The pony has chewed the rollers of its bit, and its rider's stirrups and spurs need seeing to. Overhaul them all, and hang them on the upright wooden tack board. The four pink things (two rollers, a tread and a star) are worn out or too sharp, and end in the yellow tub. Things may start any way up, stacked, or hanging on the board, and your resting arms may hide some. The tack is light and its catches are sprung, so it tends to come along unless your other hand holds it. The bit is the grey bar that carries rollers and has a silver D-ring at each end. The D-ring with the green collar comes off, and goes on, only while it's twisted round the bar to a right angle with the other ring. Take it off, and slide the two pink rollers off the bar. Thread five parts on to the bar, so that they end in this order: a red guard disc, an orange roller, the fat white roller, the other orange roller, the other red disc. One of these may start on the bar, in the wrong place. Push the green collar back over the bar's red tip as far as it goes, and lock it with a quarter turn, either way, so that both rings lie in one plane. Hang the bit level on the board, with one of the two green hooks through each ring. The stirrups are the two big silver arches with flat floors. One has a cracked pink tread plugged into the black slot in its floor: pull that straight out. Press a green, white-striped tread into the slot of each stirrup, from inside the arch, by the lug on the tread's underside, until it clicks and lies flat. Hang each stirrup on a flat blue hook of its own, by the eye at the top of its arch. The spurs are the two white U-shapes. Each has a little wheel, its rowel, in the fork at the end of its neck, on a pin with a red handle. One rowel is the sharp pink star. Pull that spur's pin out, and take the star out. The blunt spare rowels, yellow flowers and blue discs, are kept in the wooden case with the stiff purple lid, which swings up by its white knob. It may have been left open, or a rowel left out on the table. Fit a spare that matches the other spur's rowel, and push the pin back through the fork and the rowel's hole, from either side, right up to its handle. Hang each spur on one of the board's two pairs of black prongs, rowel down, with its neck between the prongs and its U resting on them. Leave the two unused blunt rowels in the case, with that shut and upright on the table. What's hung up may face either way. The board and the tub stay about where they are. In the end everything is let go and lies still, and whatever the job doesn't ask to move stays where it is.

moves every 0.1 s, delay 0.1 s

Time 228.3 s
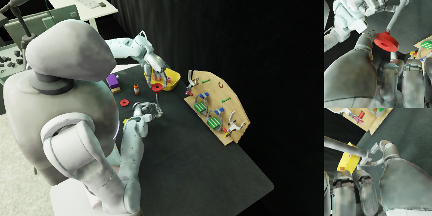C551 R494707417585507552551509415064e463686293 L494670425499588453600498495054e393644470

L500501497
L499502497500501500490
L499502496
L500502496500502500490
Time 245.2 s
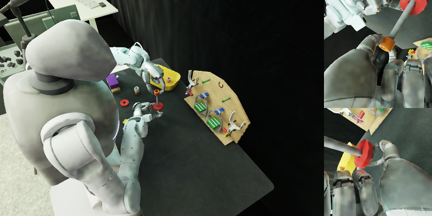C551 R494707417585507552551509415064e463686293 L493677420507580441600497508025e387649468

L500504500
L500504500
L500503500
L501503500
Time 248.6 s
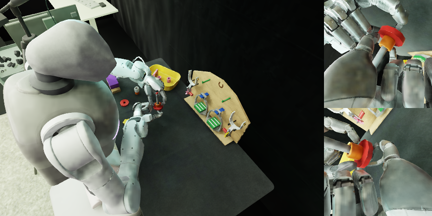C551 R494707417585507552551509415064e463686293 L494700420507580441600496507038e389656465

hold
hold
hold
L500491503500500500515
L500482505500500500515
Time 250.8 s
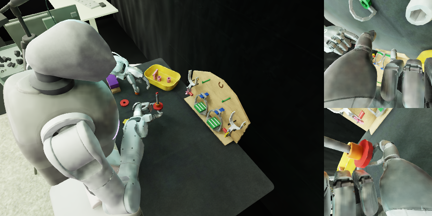C551 R494707417585507552551509415064e463686293 L467712462527584452587500549054e357654460

L470507529506494503500e481488497
L478504520504496503500e487491498
L488502512502498502500e493495499
L495501504e498498500
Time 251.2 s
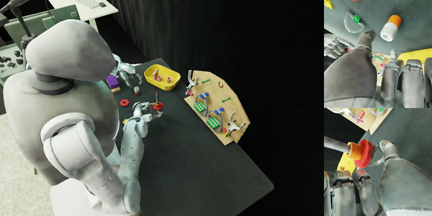C551 R494707417585507552551509415064e463686293 L456714474527588461583500556054e350649459

hold
hold
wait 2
L501504498
L503508496
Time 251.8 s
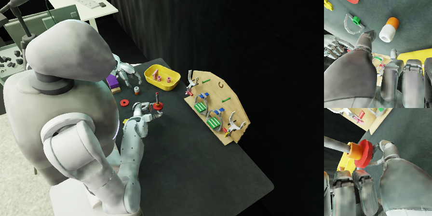C551 R494707417585507552551509415064e463686293 L455715474526588461583500556054e349649458

L502506497
L502505498
L502507497
L502507497
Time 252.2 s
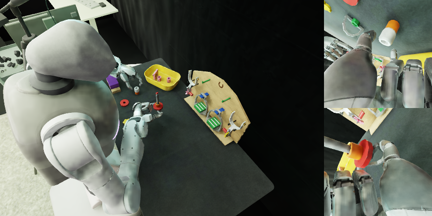C551 R494707417585507552551509415064e463686293 L456717473526588461583500556054e350651458

L502506498
L502506498
L501506498
L501504498
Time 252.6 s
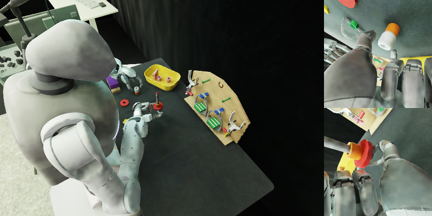C551 R494707417585507552551509415064e463686293 L457720471526588461583500556054e351653457

L501503499
L501504499
L502504498
L501502499
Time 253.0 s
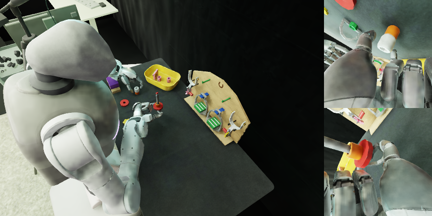C551 R494707417585507552551509415064e463686293 L457722471526588461583500556054e352654456

L500500500500500500460
L500500500500500500460
L500500500500500500473
L500500500500500500474
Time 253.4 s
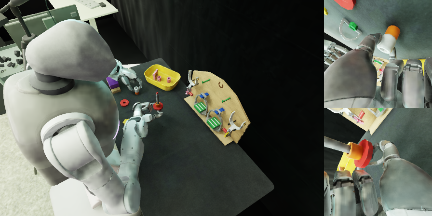C551 R494707417585507552551509415064e463686293 L457722471526588461583500556029e352655456

L500500500500500500474
L500500500500500500474
L500493500
L500485500
L499491501
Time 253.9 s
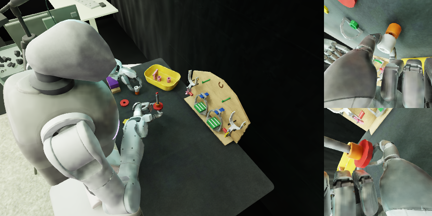C551 R494707417585507552551509415064e463686293 L457719470526588461583500556029e351654457

hold
hold
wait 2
L506493497e502500501
L521475491500501499490e507500504
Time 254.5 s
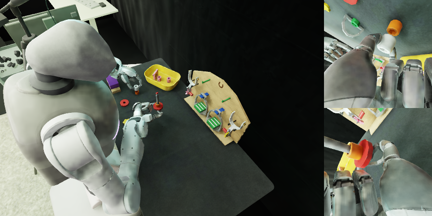C551 R494707417585507552551509415064e463686293 L458718470526588461583500556029e351652458

L536452484501504498490e513500508
L541435476503506498490e518499511
L536426471506507499490e520497512
L526427469509508500490e520496512
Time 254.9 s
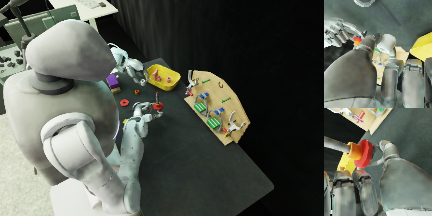C551 R494707417585507552551509415064e463686293 L472695461525589462586497550029e357652461

L516436471511507499490e518495511
L507451477510506499490e514494508
L502471487507504500490e509496505
L501490496503501500490e504499502
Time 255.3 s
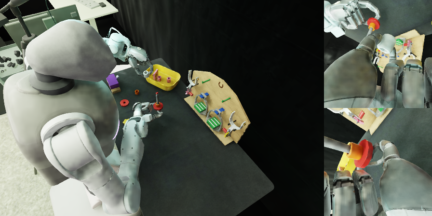C551 R494707417585507552551509415064e463686293 L478671450522594473591490541029e364650465

hold
hold
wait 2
L504501493498501500490e505505499
L516502474493503500490e520515497
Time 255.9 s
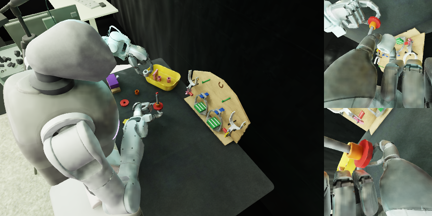C551 R494707417585507552551509415064e463686293 L478669449522594474591490540029e366651465

L529502452489507500490e538523495
L533498437489511500490e548524492
L529494438492512500490e547518492
L518494457495508499490e532509494
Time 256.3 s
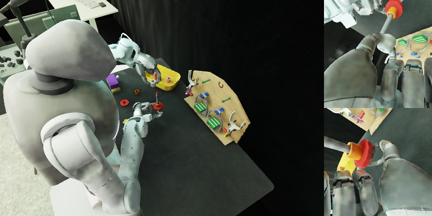C551 R494707417585507552551509415064e463686293 L490670428517589458595496530029e380659463

L507497483498503499490e512503497
L502499498
hold
hold
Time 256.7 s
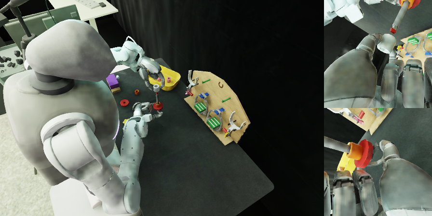C551 R494707417585507552551509415064e463686293 L493669420516588454597496525029e387661461

hold
L500501500
L500503499
L500504499
L500504500
L500504500e499494505
L500503500500500501490e499493505
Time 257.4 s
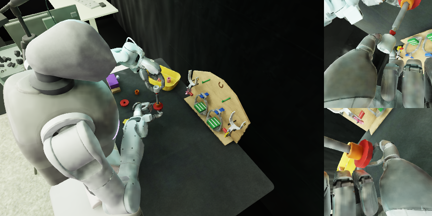C551 R494707417585507552551509415064e463686293 L493670420515588454597496525029e386661461

L500501500
L500502500
L500504500
L500504500
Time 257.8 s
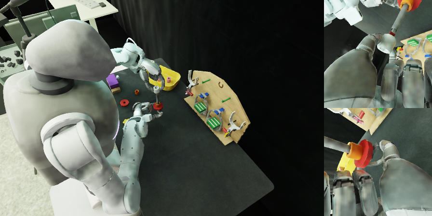C551 R494707417585507552551509415064e463686293 L493671420515588455597497525029e386659462

L500503500
L500504500
L500504500
L500502500
